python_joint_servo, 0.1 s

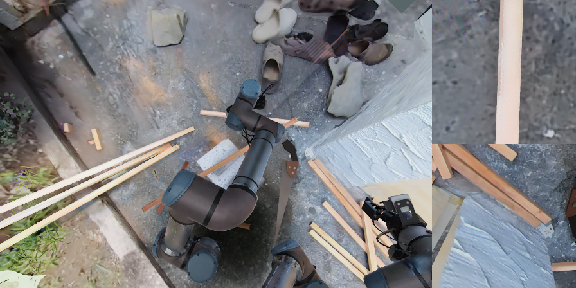R joints 44 -128 110 -95 -71 -41, 371 -283 440, 49 -4 -87, 1 100 -4, 87. L joints 76 -57 87 -120 -91 -110, 684 191 68, 0 0 -100, -99 -13 0, 55. Camera 276 230 1242, 19 5 -98, 23 -97 0
right.servo_j([0.776, -2.227, 1.914, -1.658, -1.244, -0.714])
right.gripper.move(0.087)
left.servo_j([1.334, -0.992, 1.515, -2.092, -1.581, -1.924])
left.gripper.move(0.055)

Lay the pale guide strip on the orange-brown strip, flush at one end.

left.servo_j([1.335, -0.972, 1.500, -2.098, -1.581, -1.906])
